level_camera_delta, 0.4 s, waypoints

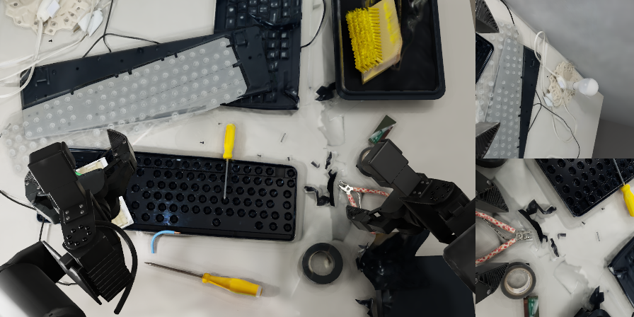R 216 1061 230, -34 90 29, 65 -1 76, 65. L -238 916 272, -29 57 77, 92 -7 39, 106. Camera 1091, 0 96 26, 100 0 0

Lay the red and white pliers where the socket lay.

R494514503500500500499 L502421539530503503499
